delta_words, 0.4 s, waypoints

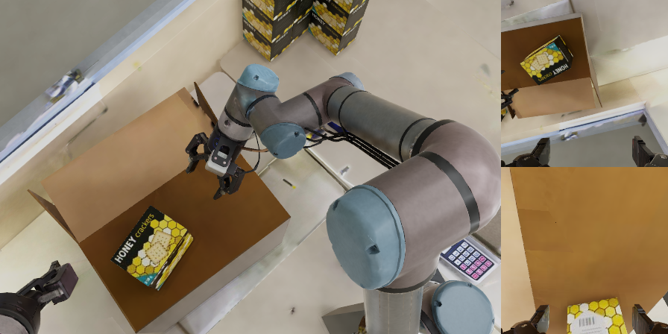R -111 1112 314, -43 75 -50, 69 -8 -72, 87. L -314 715 60, -23 86 45, -89 0 -45, 88. Camera 1574, 0 95 31, 100 0 0

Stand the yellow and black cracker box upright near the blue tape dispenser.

R left 41 up 13 near 44 tipaway 4 ccw 13 tipleft 3 open 1
